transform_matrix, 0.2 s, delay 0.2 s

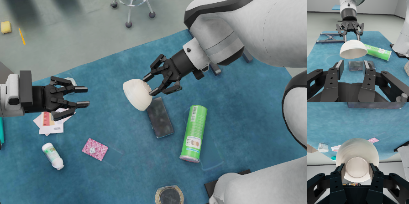R 405 -73 183, -11 86 -51, -99 -10 4, 46. L 404 142 235, -7 -93 -36, -100 7 2, 38. Camera 83 17 891, 35 -11 -93, -29 -96 0
right matrix: 0.013 -0.994 -0.110 0.405 -0.507 -0.102 0.856 -0.073 -0.862 0.045 -0.505 0.183; gripper: 0.046
left matrix: -0.006 -0.998 -0.069 0.404 -0.362 0.067 -0.930 0.142 0.932 0.019 -0.362 0.235; gripper: 0.038

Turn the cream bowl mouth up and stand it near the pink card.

right matrix: 0.022 -0.995 -0.098 0.397 -0.235 -0.100 0.967 -0.058 -0.972 0.001 -0.236 0.199; gripper: 0.006
left matrix: -0.002 -0.995 -0.097 0.430 -0.121 0.096 -0.988 0.122 0.993 0.010 -0.121 0.207
